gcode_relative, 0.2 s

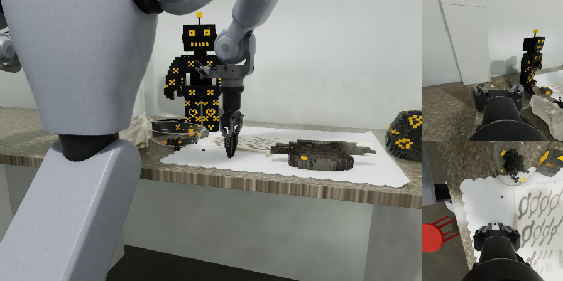R 265 -255 15, 0 -1 -100, 98 -18 0, 25. L 416 330 221, 92 -26 -29, -27 -96 -1, 90. Camera -607 -448 270, 93 27 -24, 28 -96 0

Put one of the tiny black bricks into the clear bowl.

T1 G91 G1 X0.3 Y0.4 Z0.5 A0.0 B0.0 C0.0 S23.6
